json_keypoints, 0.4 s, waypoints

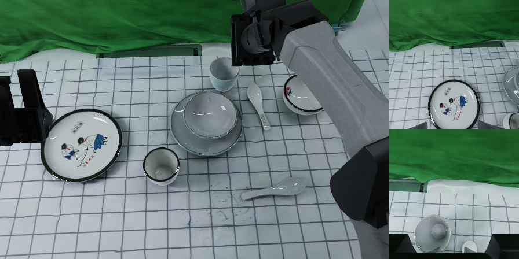R 544 -106 120, 60 6 -80, 6 -100 -2, 35. L 336 287 242, 75 -3 -66, -3 -100 1, 74. Camera 93 19 676, 45 -1 -89, -2 -100 0
{"right": {"points": [471.8, -112.6, 215.7, 542.6, -78.5, 120.9, 546.0, -133.3, 119.7]}, "left": {"points": [246.2, 290.5, 321.1, 334.8, 240.3, 242.1, 337.4, 334.2, 241.1]}}

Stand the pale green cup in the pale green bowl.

{"right": {"points": [470.5, -112.1, 213.9, 540.2, -77.2, 118.4, 544.0, -133.1, 117.2]}, "left": {"points": [246.2, 290.5, 321.0, 334.7, 240.3, 241.9, 337.3, 334.2, 241.0]}}
